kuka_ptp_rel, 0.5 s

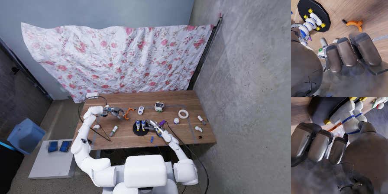R joints -54 -25 -21 -75 -18 35 6, 521 -15 72, 8 90 -42, -100 7 -5, 30, tips -45 -136 236, -46 -177 240, -20 -140 138, -1 -142 133, 16 -149 128. L joints 12 53 41 -69 -9 -23 -56, 556 201 188, -50 -42 -76, 87 -22 -45, 47, tips -90 134 214, -89 195 219, -43 152 124, -25 150 119, -8 162 111. Camera -118 13 1284, 65 -4 -76, -6 -100 1

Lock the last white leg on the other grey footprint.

R: PTP_REL {A1 4.69, A2 -0.58, A3 -1.63, A4 7.48, A5 2.27, A6 6.84, A7 3.38}
R: GRIP(0.0)
L: GRIP(49.2)
